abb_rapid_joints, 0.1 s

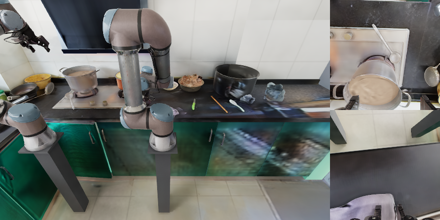R joints 86 -89 144 -146 -78 5, 345 -185 22, 2 21 -98, 14 97 21, 25. L joints 72 -127 112 -102 -82 -16, 370 412 431, 48 0 -88, -1 100 -1, 88. Camera -656 -371 676, 83 1 -56, 1 -100 0
T_ROB_R: MoveAbsJ [86.1,-88.9,144.3,-145.6,-77.7,5.0], vmax, fine, tool0;
T_ROB_R: g_MoveTo 25.0;
T_ROB_L: MoveAbsJ [72.2,-127.1,112.0,-102.0,-81.6,-16.3], vmax, fine, tool0;
T_ROB_L: g_MoveTo 87.6;

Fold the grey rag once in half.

T_ROB_R: MoveAbsJ [86.1,-88.4,144.4,-146.3,-77.7,5.0], vmax, fine, tool0;
T_ROB_R: g_MoveTo 24.6;
